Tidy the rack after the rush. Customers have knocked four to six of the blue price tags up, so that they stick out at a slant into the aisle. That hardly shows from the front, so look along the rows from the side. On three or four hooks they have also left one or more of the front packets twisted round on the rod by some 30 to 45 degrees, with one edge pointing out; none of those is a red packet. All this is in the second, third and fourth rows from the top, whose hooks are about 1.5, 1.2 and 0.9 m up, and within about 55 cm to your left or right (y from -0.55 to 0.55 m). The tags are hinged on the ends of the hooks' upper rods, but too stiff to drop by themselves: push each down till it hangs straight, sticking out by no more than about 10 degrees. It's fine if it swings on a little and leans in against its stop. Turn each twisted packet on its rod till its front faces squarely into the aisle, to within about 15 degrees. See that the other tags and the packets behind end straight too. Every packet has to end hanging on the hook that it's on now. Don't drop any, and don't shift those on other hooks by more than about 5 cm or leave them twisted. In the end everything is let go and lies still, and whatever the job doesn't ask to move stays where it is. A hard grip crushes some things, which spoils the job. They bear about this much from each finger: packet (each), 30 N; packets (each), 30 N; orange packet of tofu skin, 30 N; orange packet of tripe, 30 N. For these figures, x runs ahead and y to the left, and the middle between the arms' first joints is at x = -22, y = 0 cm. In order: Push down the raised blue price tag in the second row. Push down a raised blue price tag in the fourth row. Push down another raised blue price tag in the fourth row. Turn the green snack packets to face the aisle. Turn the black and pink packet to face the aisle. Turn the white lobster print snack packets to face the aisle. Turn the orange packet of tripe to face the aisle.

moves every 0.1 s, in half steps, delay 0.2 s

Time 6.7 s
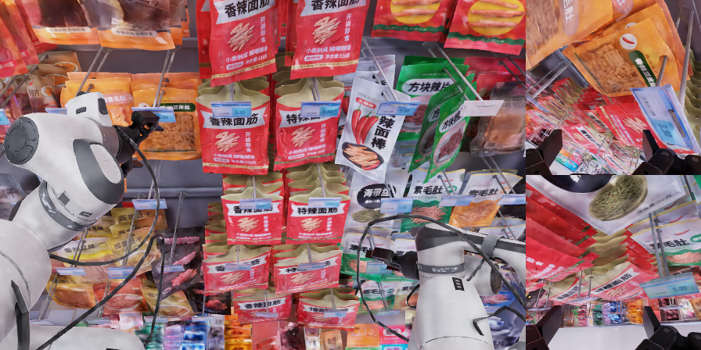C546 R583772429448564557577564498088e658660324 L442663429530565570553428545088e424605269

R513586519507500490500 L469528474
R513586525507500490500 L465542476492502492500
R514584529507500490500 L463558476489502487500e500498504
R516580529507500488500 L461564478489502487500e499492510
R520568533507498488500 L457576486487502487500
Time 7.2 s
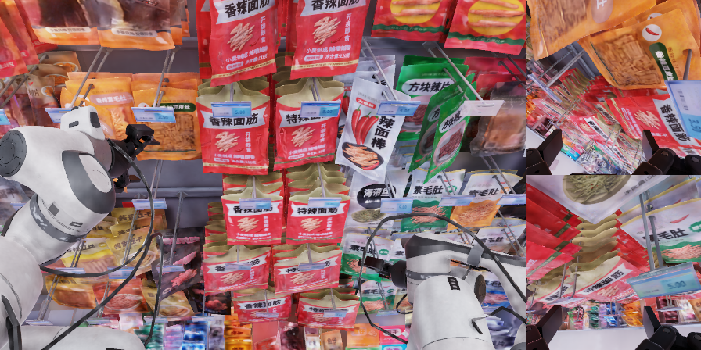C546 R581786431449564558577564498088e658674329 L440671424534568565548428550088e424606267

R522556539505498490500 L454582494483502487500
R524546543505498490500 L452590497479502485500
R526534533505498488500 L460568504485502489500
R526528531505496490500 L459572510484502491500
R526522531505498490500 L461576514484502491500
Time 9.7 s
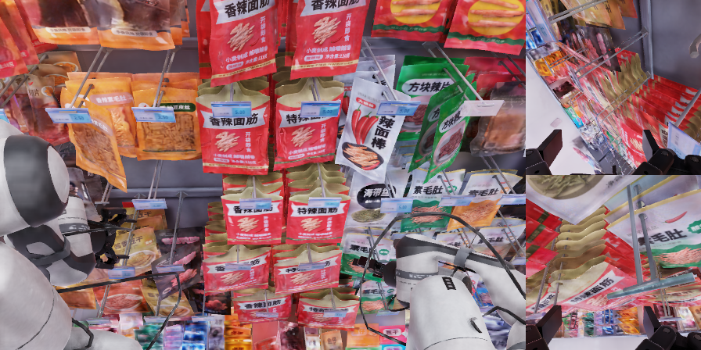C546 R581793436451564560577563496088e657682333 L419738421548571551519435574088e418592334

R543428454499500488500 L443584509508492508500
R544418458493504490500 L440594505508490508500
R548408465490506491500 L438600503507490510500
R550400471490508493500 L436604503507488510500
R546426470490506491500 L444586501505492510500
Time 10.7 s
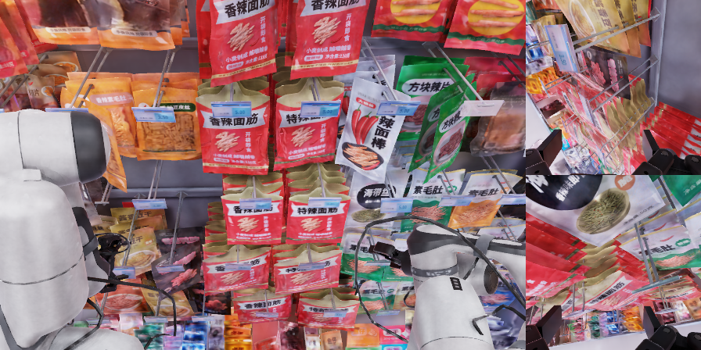C546 R588766431457566561576563485088e657654325 L411763423540566564508428569088e419607365

R540432464482520501500 L454602494506488508500
R538422466480524503500 L454608492508486508500
R532422464480524505500 L455618488508486506500
R526428461480524505500 L455626486508484506500
R522436459480524505500 L453630483506484506500
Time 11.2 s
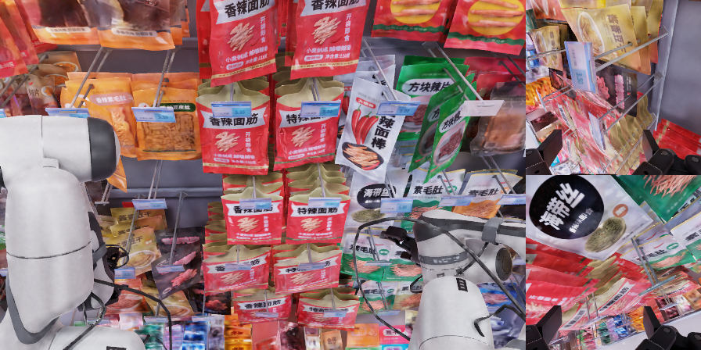C546 R592751430463569563569565469088e651638320 L407777423533562571501425566088e416621379

R518442461482526505500 L455632486506484506500e442632565
R516444465482528505500 L456630490506484506500e441634555
R516454469484524505500 L460614492506486508500
R515462483482526505500 L462608502506488508500
R514466499482528507500 L465604510506490508500
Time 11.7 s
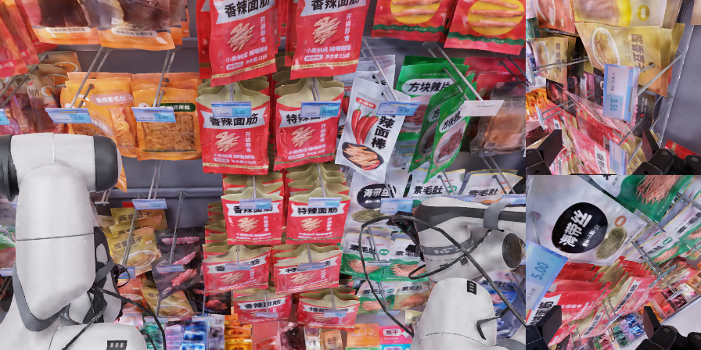C546 R592737427468571563558567453088e643624315 L403795423525558577493422562088e411639389

R515486517486520503500e464456532 L471586522504494508500
R514506531490512499500e485478553 L474570531502498508500
R518516543494506498500 L478552533500502508500e474542505
R521514555 L478538533498502508500e474526501
R525512551 L477532523496500508500
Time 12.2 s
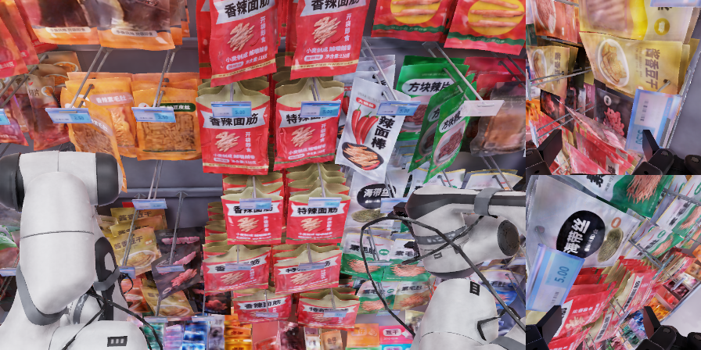C546 R591733429471574561549566443088e638617316 L402806429521555581490419558088e407651393

R526508543498502494500 L475528513494500508500
R528506536498502494500 L475524509496500508500
R529506528498504494500 L475520513498500508500
R528504508498504496500 L478518501498500506500
R529504492498504496500 L479516489e466508492
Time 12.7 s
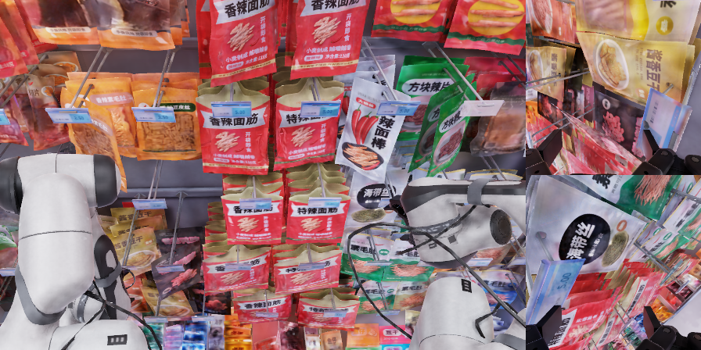C546 R590734435471574561548566443088e638618322 L402808432521556580490420559088e406653393

R529498476498506498500 L479516473498498502500e456508490
R532494464498508500500 L480516461496496500500
R528492461498508500500 L481516453496498500500
R526488465498508504500 L485518449496496496500
R522486471496508506500 L491518451496496494500
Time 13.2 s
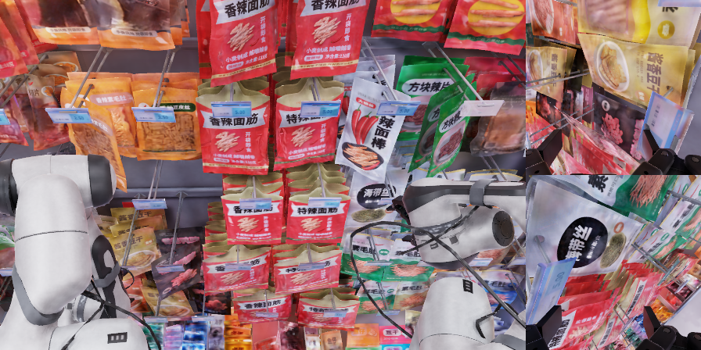C546 R592733432472574562546566441088e638617320 L400809431520556581487420558088e403653393

R519484479496508508500 L495518454496496492500
R521484481496508506500e478482461 L496518458495496490500
R521488481496508506500e478482465 L496518460495496490500
R519488483498506504500 L496516462495496490500
R519488487500504504500 L496516462495496490500e462512490
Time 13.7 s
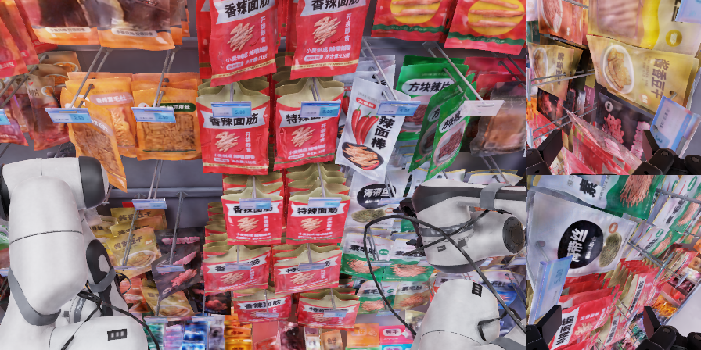C546 R594730428472573562538568437088e636616312 L400810427519555581480421558088e399655392

R517492489 L496514464496498492500e466512490
R514496493 L494514468
R512498495 L494512470
R510500497 L496512472
R510500497 L497512474
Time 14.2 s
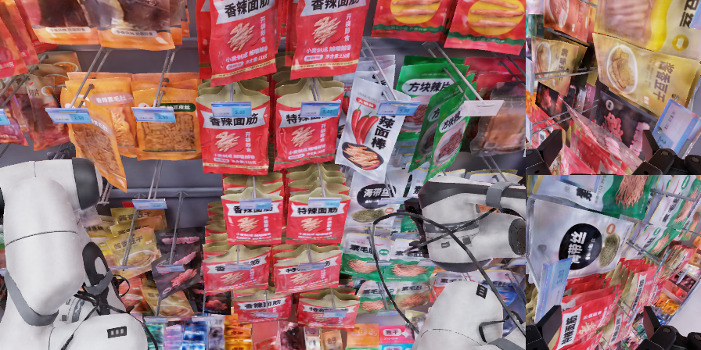C546 R595729427472573563535568436088e635615308 L400810426519554582475422558088e397656391

R512500497 L495512474
R512502497 L493510476
R510502499 L493508482
R508502498 L493504490
R504502500 L496502496
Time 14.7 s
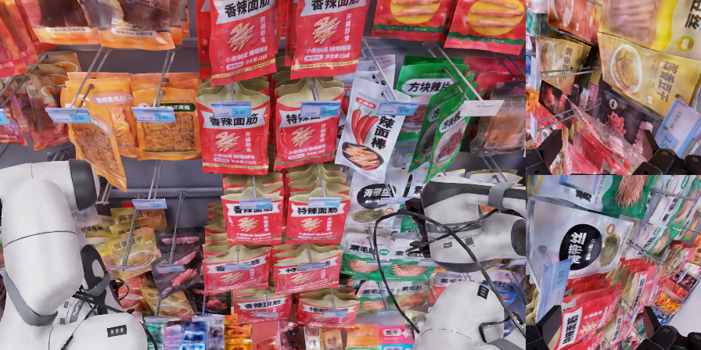C546 R595729426472573563534569436088e634614307 L400812423521555581474424559088e395657391

hold
hold
hold
R500498504
R500498504
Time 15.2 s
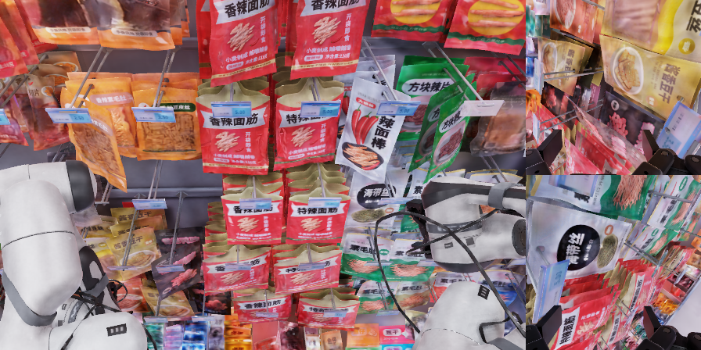C546 R596729426472573562536568436088e633613307 L400812422520555581475423559088e394657390

R500498504
R500498504
R500498504
hold
hold
hold
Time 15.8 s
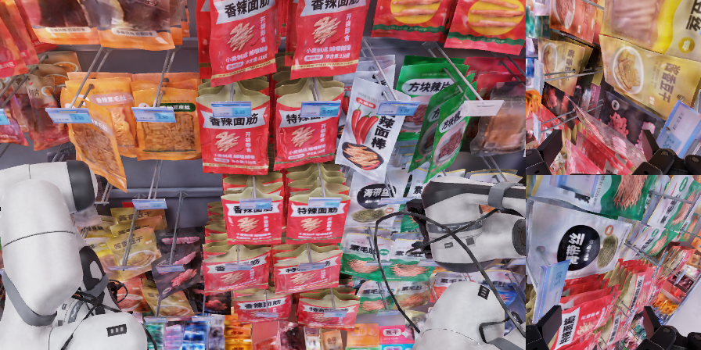C546 R596729426472573562536568436088e633613307 L400812422521555581475423559088e395657390

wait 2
R506480500497512512500 L500504498497492490500
R514460501495522524500 L502508494495484480500
R524444503492534534500 L504514494496478470500
R536438506488538537500 L504518494496476466500
R538440506486540541500 L506522498496474462500
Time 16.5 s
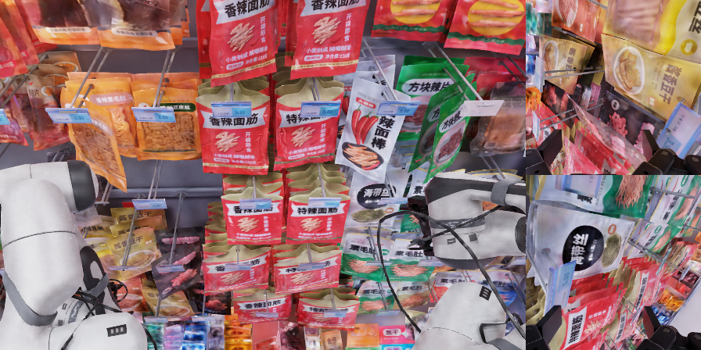C546 R596724427470571564526570434088e629611304 L400812422521556580468426559088e394657390

R536442508484540541500 L506524506496474460500
R534446508484540541500 L507524512498474460500
R532446508484540541500 L507526516498476460500
R532446508484540543500e411460487 L509528519498476460500
R532444508484540545500e417466485 L511528519498476460500
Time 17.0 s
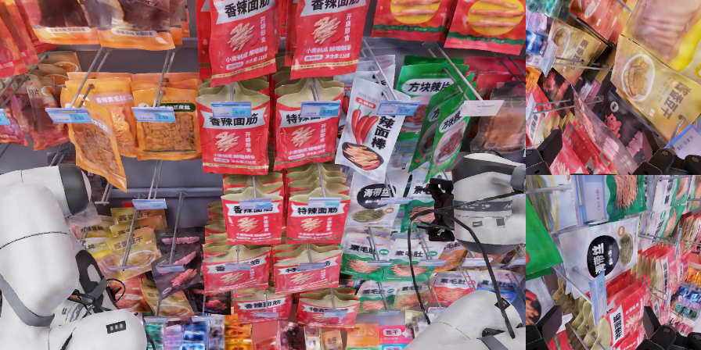C546 R601711430466566567492569428088e615604296 L401815421520554581445438555088e390660389

R532442506484540545500 L513530521496476460500
R532442504484540545500 L515530523496476460500
R530440502485538547500 L519532525496478460500
R528438500487538547500 L521536527494478460500
R530440502489538549500 L526538531494478460500
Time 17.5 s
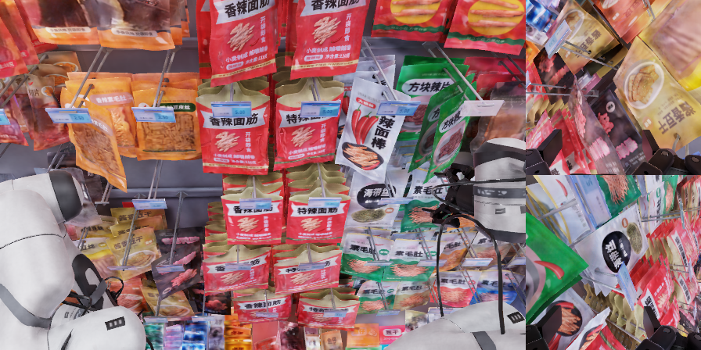C546 R605699432463562569459556428088e604600292 L403818424521552583425454548088e386665388

R532442502491538550500 L530540536492478460500
R534444506495538550500 L544544546492476460500
R536446506497538550500 L553548555490476459500
R538450508499538550500e491506481 L563550560492474464500
R540456508501536548500e497506484 L569552560494472468500
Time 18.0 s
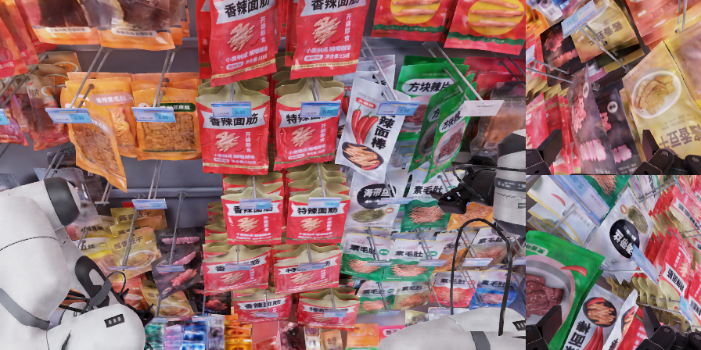C546 R610689434462555575432538437088e600599289 L410823429523550583411475539088e385671387

R534466506502528538500 L554544547495476476500
R538470508502528540500 L554540533499472478500
R541470512504530544500 L553536523501466478500
R545468528505534548500 L555528511507460480500e475580473
R544466544505534550500 L556520503513458483500e470590464
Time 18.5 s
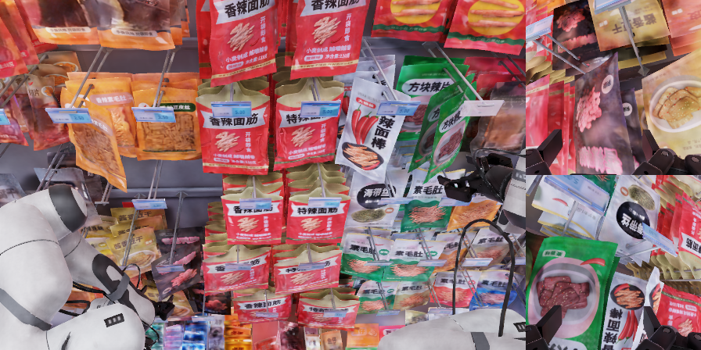C546 R615683436464545582415520452088e600600288 L423828436520549585404491528088e386680387

R527474562504524540500 L550514505517456487500
R516486571500516528500 L544512508519454491500
R508500573497510516500 L528510534514462495500
R504510572496506508500 L515510557510470497500e490566471
R504514570496506502500 L496508572506480500500e489544477
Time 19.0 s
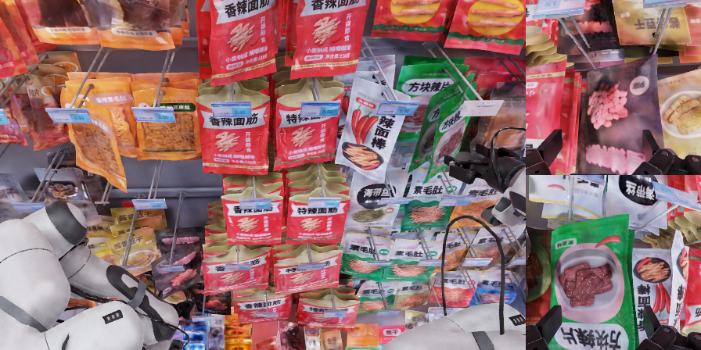C546 R618677446466533588407501464088e605600294 L436830436506540591400500506088e384691384

R506514566496504500500 L482506577504484502500
R506514566496506500500 L476508569500488502500
R509514565496508500500 L479510561498492502500
R509514563496516500500 L481512557498494502500
R511514561498524500500 L479512555498494502500
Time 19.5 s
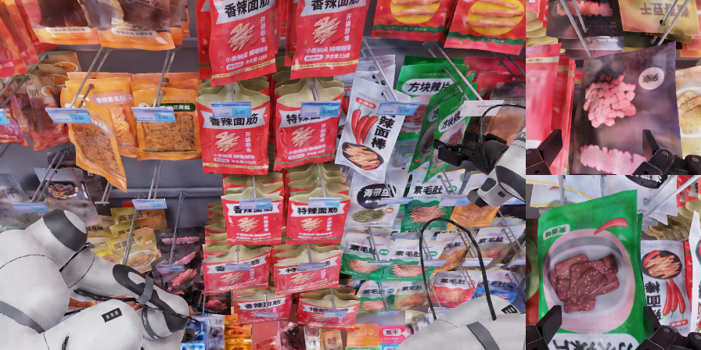C546 R615677458467533588406500465088e604596307 L436829447500537593400501500088e384696382

R515514549496530500500 L479512555498494502500e493516490
R520518537494534498500 L481510557498494502500e493516490
R521516525494534498500 L483510555498494502500
R519514519494532498500 L483510551498494502500
R519514511494526498500 L484512543498494502500
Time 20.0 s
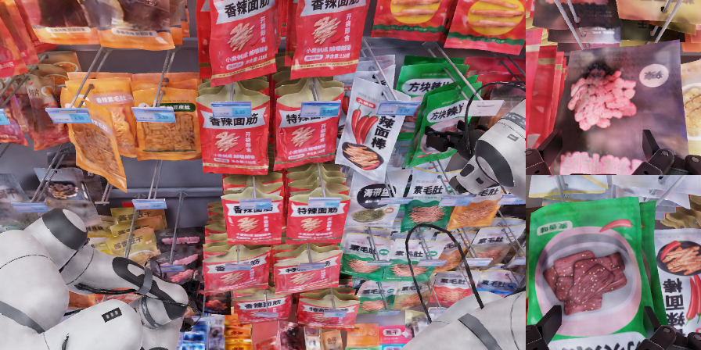C546 R614677468480531593402499479088e600593318 L434829456500537593400501500088e384696383

R520514509492522498500 L486512537498494502500
R524514507492520498500 L488514531498494502500
R524512507492518500500 L488514529498494502500
R524512507494518500500 L490512530498494502500
R524514505494516500500 L490512530498494502500
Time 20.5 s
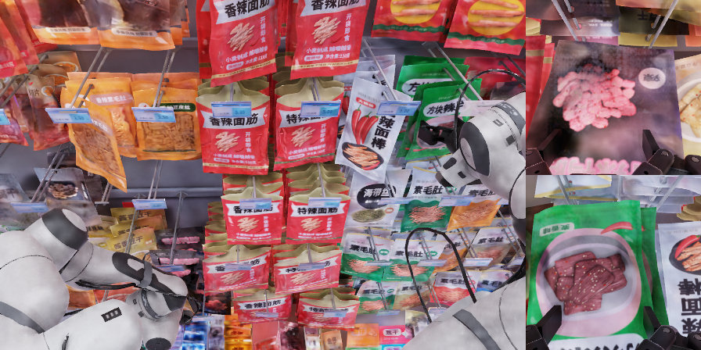C546 R614677472490532594401500490088e595592323 L433829461500537593400501500088e385696383

R524514501494514500500 L493512526498494502500
R522514499494510500500 L493512524498494502500
R522512495494510500500 L493512518498494502500
R522512493494508500500 L493510516
R521510491494508500500 L493510512
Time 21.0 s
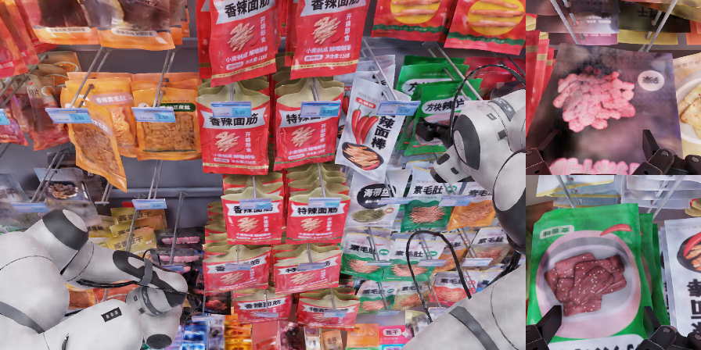C546 R614677475495532595400500494088e592592326 L433829463499537593400501499088e385697383

R521510489494506500500 L493510512
R521510487494506500500 L493510512
R519510487494506500500 L493510512
R517508489496506502500 L495508512
R510504493 L498506508
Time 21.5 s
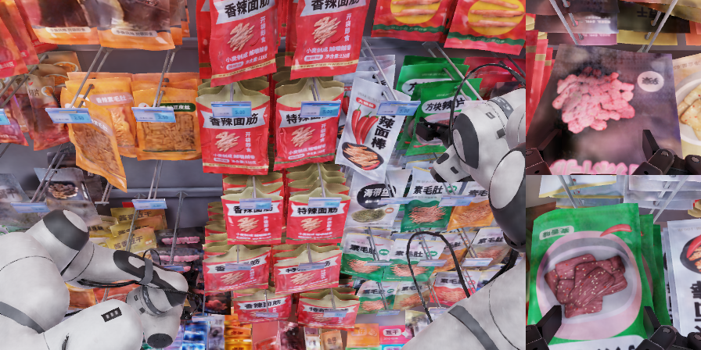C546 R616678474496533594400501496088e592591327 L433830464498537593400501498088e385697383

R504502496 L498504504
hold
hold
hold
hold
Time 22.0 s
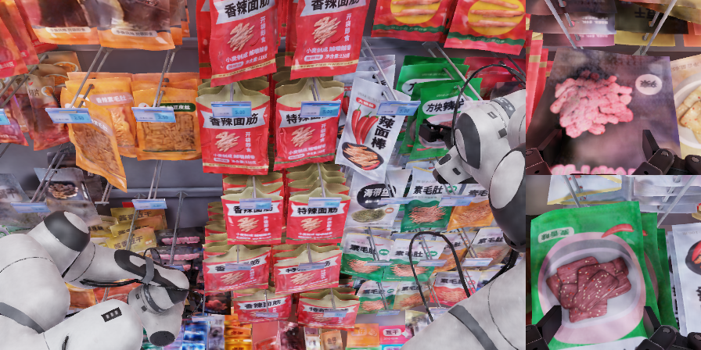C546 R617679474498534594400500498088e592591327 L432831465497537593400500497088e386699382

R499500486 L499498480
R500500472 L500498460
R501498454 L502498430
R497498438 L499494406
R494496428 L498490392
R490494423 L498484386
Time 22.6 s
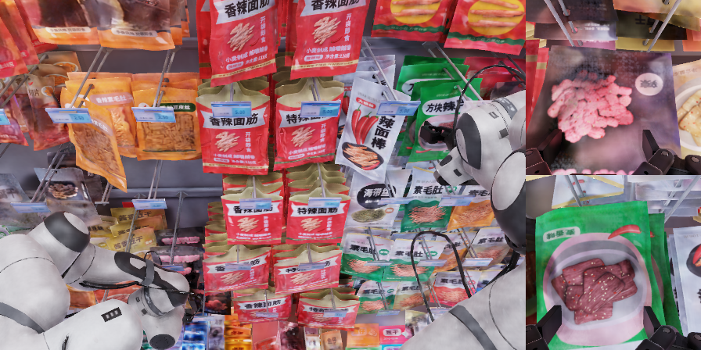C546 R618679471499536593400501499088e593592324 L433833459497539592400500497088e385699382

R488492423504496502500 L498478388
R486492417504496502500 L484464397500504496500
R485492411504496502500 L467450406496508492500
R485492411506494502500 L454438417495510490500
R483492411506494502500 L437420438491512487500
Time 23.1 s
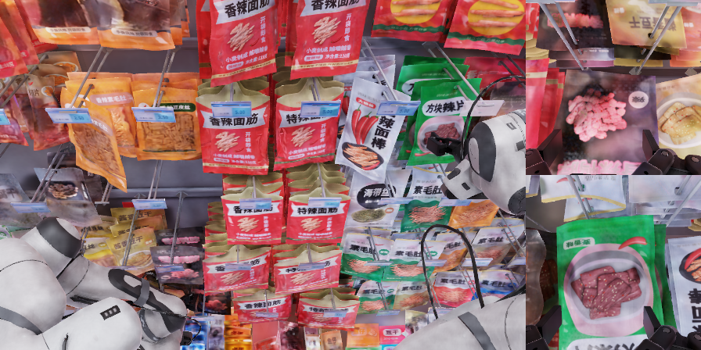C546 R620680459500537593400501500088e598593312 L433834440497541591400500497088e380697378

R481492411506494500500 L429410450487514485500
R477492411504494500500 L424404460483518483500
R478492429504494500500 L444416469487516485500
R463486442502496502500 L444414469485514485500e467368486
R451482451498496502500 L446416467485514483500e473368483
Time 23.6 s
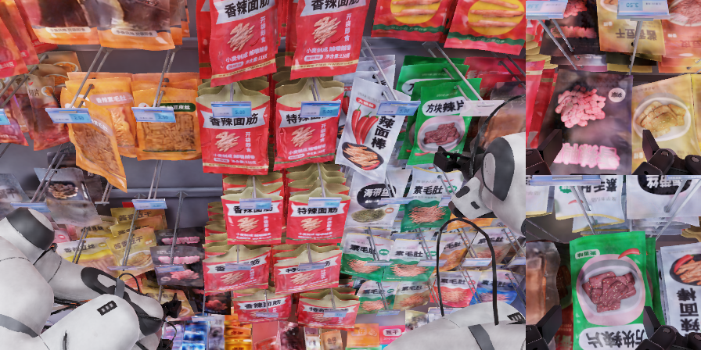C546 R620679445501537593400500501088e600597297 L419826433505549587400504503088e371684375

R440480455494498504500 L440414465481514483500
R452486465 L450428469487512485500
R453486473494500504500 L446424469485510487500
R455488478494502504500 L446422467483512487500
R451486479492504506500 L440418467481512487500
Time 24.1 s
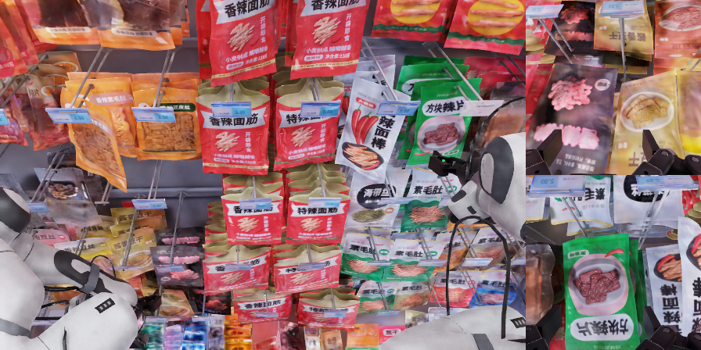C546 R612675439500541591400498501088e598599289 L409817431513556581401510509088e367666373

R461490484494504504500 L449426471485510489500
R465488488494504504500e458494494 L446420469484508491500
R468486490492506504500 L448416465482510491500
R464486490490506505500 L446410463480510493500
R472490494492506506500 L456420468484508493500
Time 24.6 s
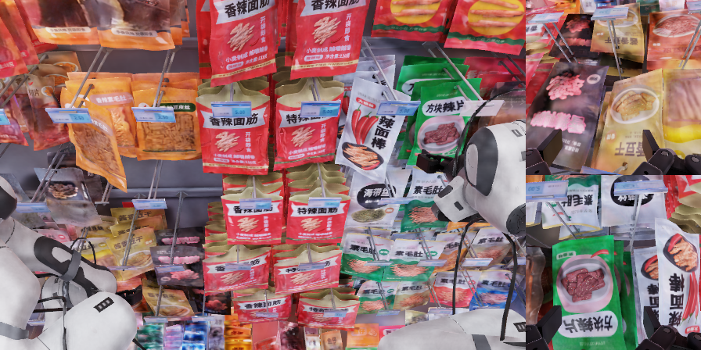C546 R604672437501545589400497503088e592598287 L398808429521564574402515514088e367651369

R474488499492506506500 L462410468486508495500
R474490501492508506500 L470402466486508495500
R470488500492508504500e459490512 L470394464484510497500
R478492503494508504500 L478406469488508497500e540400464
R478494503494506502500 L488398467490506499500
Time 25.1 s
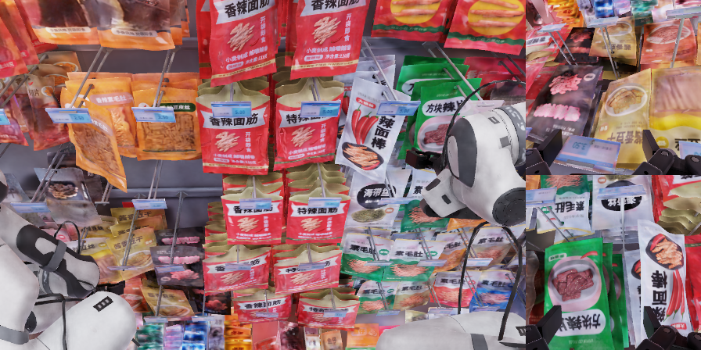C546 R597670435502550587400496505088e587597287 L389796427525571566403517519088e370637365

R480496505492506500500 L502394464492506502500
R480496505492506500500 L512386461490508503500
R486496505494506500500 L514402465492508502500
R486500507496506500500 L520398467496506504500
R490502507498506498500 L528394467500504504500
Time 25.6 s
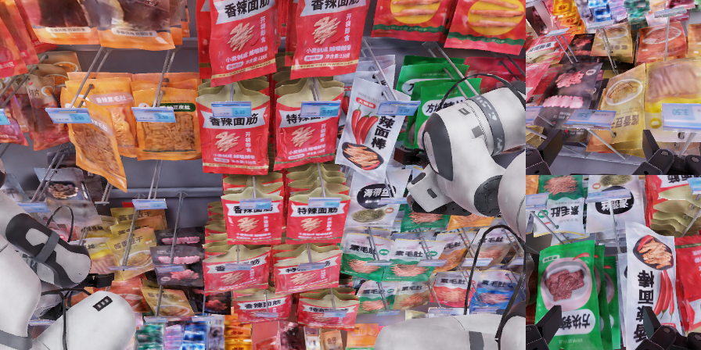C546 R591668435504553585400497507088e580596288 L386782425525575561404514522088e377623360

R490504507498506496500 L534390466502504504500
R492504506498506498500 L530406466
R490504507500504498500 L526400467502498502500
R489506509502502498500 L524396471504496502500
R487508509502502496500 L525388475508496502500
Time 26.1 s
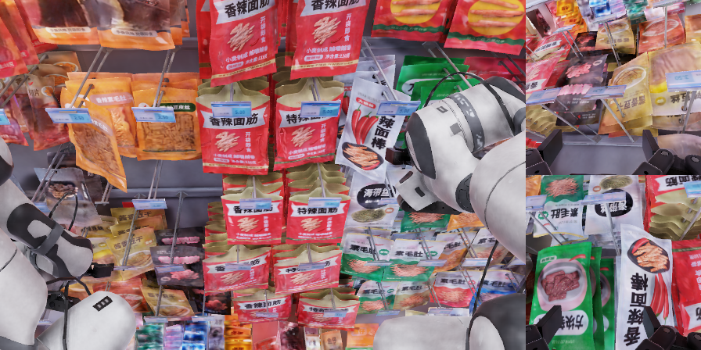C546 R587669435508554584400500509088e574596289 L390767424524575561404510526088e388610354

R491506510e460504500 L519406475506496500500
R485510511506500498500e454506496 L519400479510492501500
R477514513510496499500 L519396481512490499500
R469522510510494501500 L521386485516490497500
R482518503508496500500 L517408483512490497500
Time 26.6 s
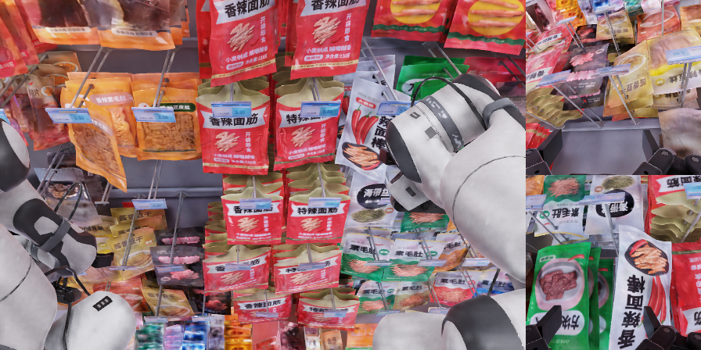C546 R584670436510553584401504509088e567596290 L393753424522573565403506525088e400600345

R484516503512494501500 L515406483514490497500
R478512505516492503500 L517402485516488497500
R468516504518490505500 L519392489518486497500
R476512499514492505500 L517414485514488497500
R476510503514492505500e445526475 L519408487516488497500
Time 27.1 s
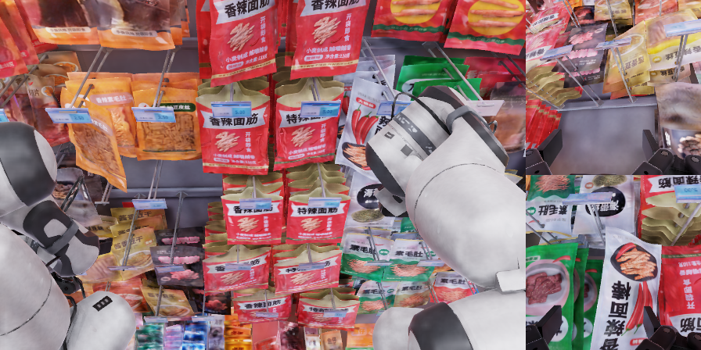C546 R579674438507551586400504506088e560597291 L394739426519568571403505522088e413594337

R475508511516490505500e439526483 L519404489518488497500
R469512518516490505500 L520394493520486495500
R477510513514490503500 L519412491518488497500e595496409
R485506521512494505500 L519408491518488497500e591502403
R488502531510494505500 L518404493520486495500
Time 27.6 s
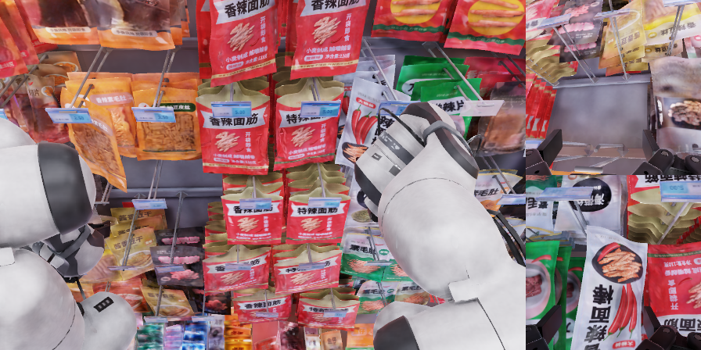C546 R572678440501545589400502500088e551600291 L395723429513560579401502515088e429591325

R490502544510494505500e454508534 L516396497522484495500
R492502538508496504500e456508530 L512414495518486497500
R494500542504498504500 L512414495520486497500
R494496544 L508412496520486497500
R493492550504498506500 L508406502520484499500
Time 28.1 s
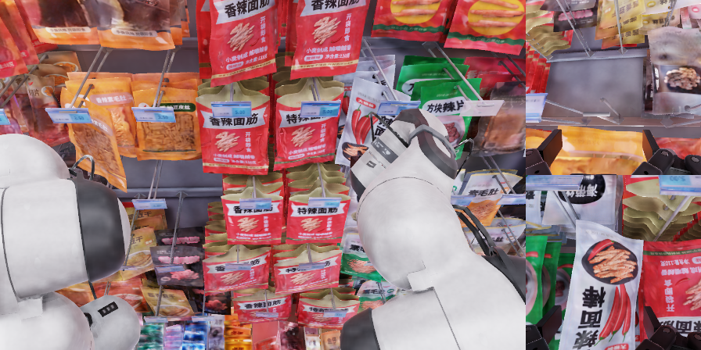C546 R571680445499542591400502498088e545601295 L398707432508550586400501508088e440592312

R494494544502498506500e480498539 L508424498516488499500
R498496544502498506500e478500541 L508426508514488499500e535518440
R498498544 L509426519514488499500e527514453
R496496540 L507432524514488499500
R498496544 L504448542510490499500
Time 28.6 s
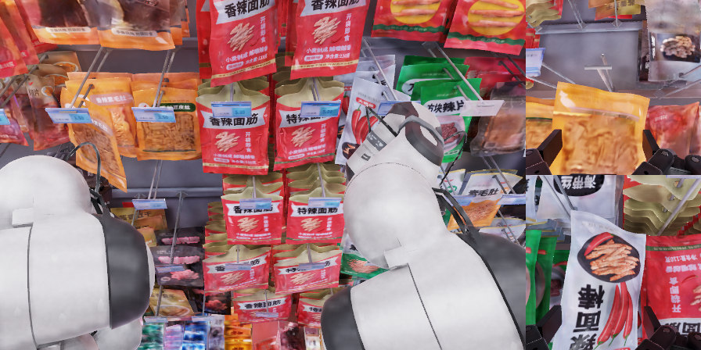C546 R570679451500541591400502499088e541601301 L399693436501540591400500501088e447594304

R499496548502496504500 L499468556506494500500
R501496554502496504500e491496554 L499488564
R505496556e491496558 L494502568
R507496558 L492510568
R505496556 L494514568
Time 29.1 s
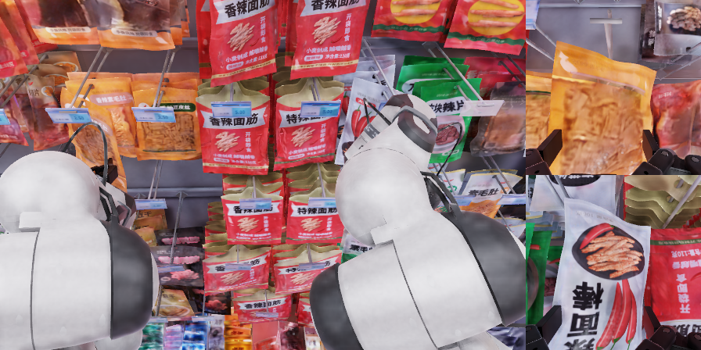C546 R571679458500540591400502499088e539600308 L402685445499535594400500498088e446594305

R501496556500496504500 L492514566
R499496552500494504500 L493512562
R497496546500494502500e498498542 L489510551
R498496540500494502500e494502536 L486510543
R496496534 L484508535
